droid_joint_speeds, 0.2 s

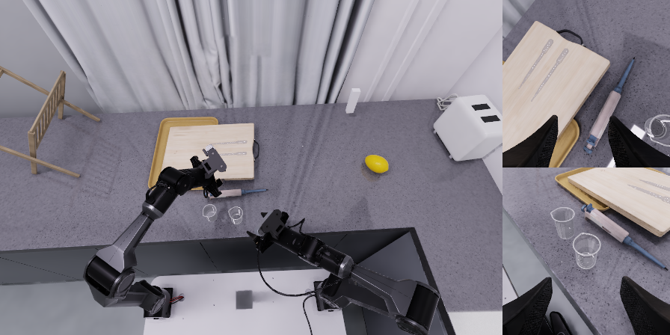R joints 53 55 -31 -15 15 15, 191 -61 107, 52 64 -57, 77 -63 0, 72. L joints -32 87 -86 -3 54 30, 345 68 179, 51 -36 -78, -80 -53 -28, 50. Camera -100 -40 950, 52 -1 -86, -4 -100 -1

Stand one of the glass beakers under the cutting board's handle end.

[0.00, 0.00, 0.00, 0.00, 0.00, 0.00, 0.28, -0.04, -0.51, 0.68, 0.05, -0.24, -0.50, 0.42]
